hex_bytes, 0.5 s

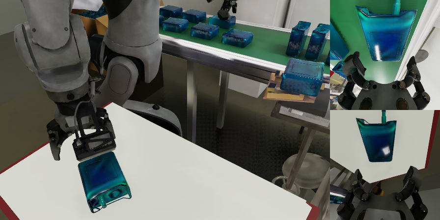R -197 398 389, -2 100 -1, -90 -3 -43, 121. L 321 450 1376, -1 100 0, 62 1 79, 120. Camera 501, -3 61 79, 100 5 0

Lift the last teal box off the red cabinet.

83C7878258008008000007FC7FD641800800800000
